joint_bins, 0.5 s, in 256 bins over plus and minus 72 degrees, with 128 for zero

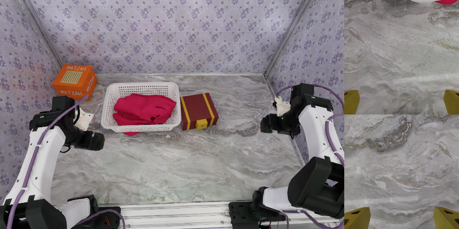R joints -20 79 68 -65 -4 -13, 265 -392 170, 25 -3 -97, -14 -99 0, 60. L joints 6 68 60 -67 5 16, 231 322 167, 26 -4 -97, -15 -99 0, 81. Camera -122 35 848, 57 -4 -82, -4 -100 2

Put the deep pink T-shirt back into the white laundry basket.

done
